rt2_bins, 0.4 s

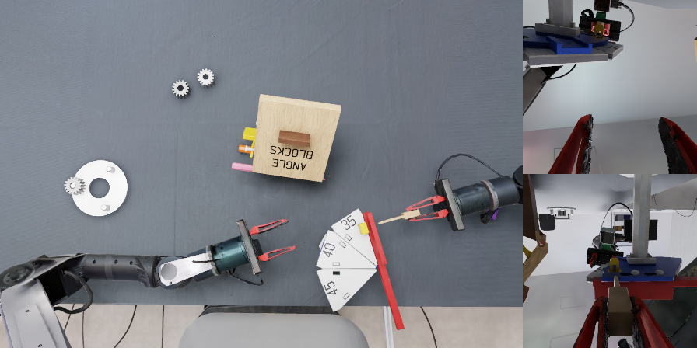R 288 -309 145, -24 96 -17, -97 -24 0, 14. L 250 -37 187, 31 -95 2, 94 31 -14, 46. Camera 279 0 995, 11 1 -99, -2 -100 -1

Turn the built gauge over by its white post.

0 128 128 128 128 128 128 255 92 130 104 134 111 118 135
